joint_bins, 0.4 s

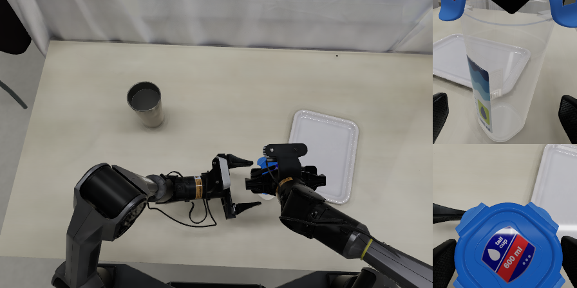R joints 52 79 -51 -34 52 66, 252 -122 184, 52 0 -86, 6 -100 4, 87. L joints -36 122 -41 48 -65 -11, 245 -66 91, 17 -94 -28, -98 -18 1, 98. Camera 52 18 912, 34 1 -94, 3 -100 0

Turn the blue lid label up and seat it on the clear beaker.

128 129 130 127 126 130 198 124 133 122 124 127 129 255
